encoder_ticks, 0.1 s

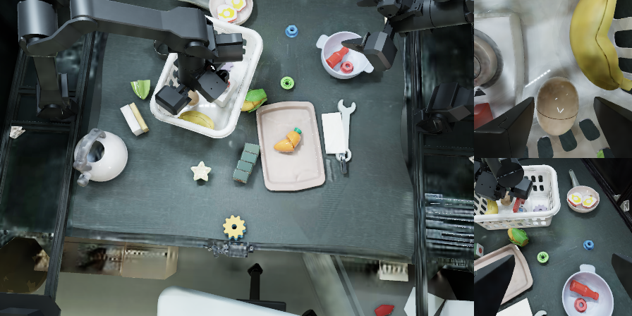R joints -20 59 70 -56 -1 -1, 100 -197 278, 25 66 -71, 94 -35 1, 86. L joints 10 112 81 -67 9 46, 35 136 52, -17 11 -98, -80 56 21, 52. Camera -294 13 896, 20 1 -98, 3 -100 0
1815,2715,2840,1410,2041,2038,86,2161,3324,2969,1283,2145,2571,52

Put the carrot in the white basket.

1815,2715,2840,1410,2041,2038,86,2160,3313,3002,1240,2146,2573,53
